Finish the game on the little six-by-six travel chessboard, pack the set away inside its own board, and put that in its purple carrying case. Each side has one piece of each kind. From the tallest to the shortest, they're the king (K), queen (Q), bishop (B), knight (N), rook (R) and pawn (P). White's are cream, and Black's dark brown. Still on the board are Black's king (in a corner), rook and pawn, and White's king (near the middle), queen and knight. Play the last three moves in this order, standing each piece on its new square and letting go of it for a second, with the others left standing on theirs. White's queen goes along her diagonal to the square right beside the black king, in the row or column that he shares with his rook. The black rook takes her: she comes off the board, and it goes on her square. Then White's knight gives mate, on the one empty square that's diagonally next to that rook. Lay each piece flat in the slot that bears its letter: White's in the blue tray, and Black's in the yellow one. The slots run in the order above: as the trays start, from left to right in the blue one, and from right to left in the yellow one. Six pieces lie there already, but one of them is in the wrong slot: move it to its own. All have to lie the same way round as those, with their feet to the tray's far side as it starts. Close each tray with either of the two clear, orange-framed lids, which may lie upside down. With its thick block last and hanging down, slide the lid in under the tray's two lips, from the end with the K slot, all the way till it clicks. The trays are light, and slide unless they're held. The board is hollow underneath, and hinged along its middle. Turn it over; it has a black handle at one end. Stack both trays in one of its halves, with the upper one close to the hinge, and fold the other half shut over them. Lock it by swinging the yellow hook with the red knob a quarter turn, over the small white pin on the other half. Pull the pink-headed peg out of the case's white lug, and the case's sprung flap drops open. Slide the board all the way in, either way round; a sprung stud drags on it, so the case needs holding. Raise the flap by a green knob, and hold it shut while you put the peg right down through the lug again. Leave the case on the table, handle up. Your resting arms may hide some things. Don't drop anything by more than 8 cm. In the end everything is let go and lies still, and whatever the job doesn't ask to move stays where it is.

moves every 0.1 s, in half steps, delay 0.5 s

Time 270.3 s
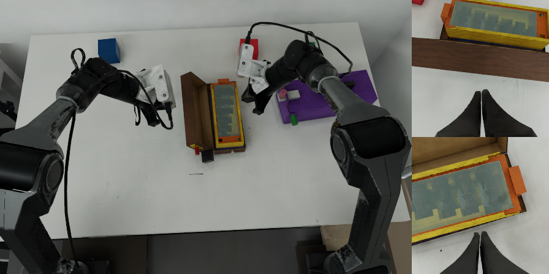C568 R523707358456589509525502597000 L476694349557582504518492402000

hold
R496502495500502500500
R495504491500506500500
R494504489
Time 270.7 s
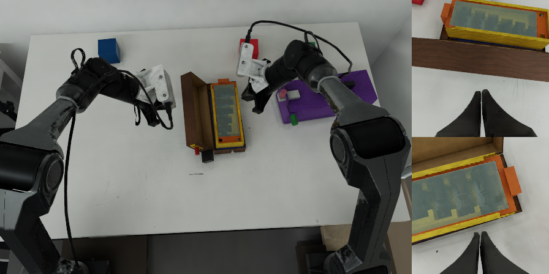C568 R523707359457589511525501597000 L476694349557582504518492402000

R494506489
R491506489
R492504491
R491504492
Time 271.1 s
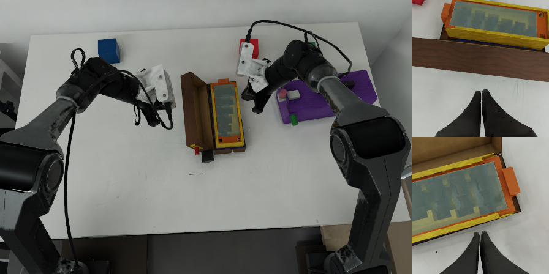C568 R523707360457589512526500597000 L476694349557582504518492402000

R491504492
R491504492
R492504494
R494504492
